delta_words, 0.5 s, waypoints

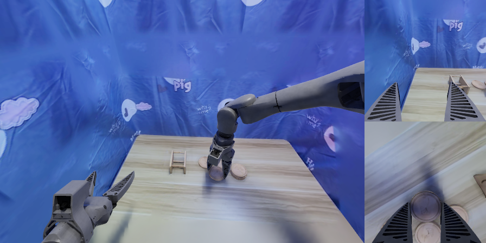R 167 617 442, 0 100 0, -82 0 57, 74. L -234 434 299, 0 35 94, 100 1 0, 119. Base. Camera 660, 0 58 81, 100 0 0

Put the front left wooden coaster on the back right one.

R right 58 up 14 away 9 tipaway 0 close 7 L right 0 B500500500
